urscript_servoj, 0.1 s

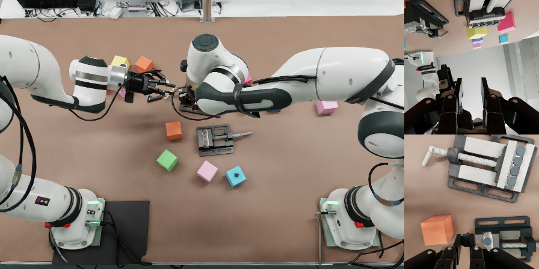R joints 44 27 14 -98 -2 130 56, 361 61 176, -2 11 -99, 4 -99 -11, 15. L joints -13 11 -8 -138 -94 118 -23, 429 154 194, -2 -94 -34, 98 -9 18, 29. Camera -85 24 1035, 36 1 -93, 0 -100 -1
servoj([0.7711, 0.4723, 0.2503, -1.7094, -0.0384, 2.2603, 0.9723]) # right
rq_move(211) # right
servoj([-0.2190, 0.1866, -0.1379, -2.4104, -1.6388, 2.0629, -0.3955]) # left
rq_move(172) # left

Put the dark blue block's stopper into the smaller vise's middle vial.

servoj([0.8083, 0.3968, 0.2513, -1.8619, -0.0813, 2.3149, 1.0234]) # right
rq_move(210) # right
servoj([-0.2614, 0.0956, -0.1562, -2.4432, -1.5551, 2.2318, -0.4897]) # left
rq_move(238) # left
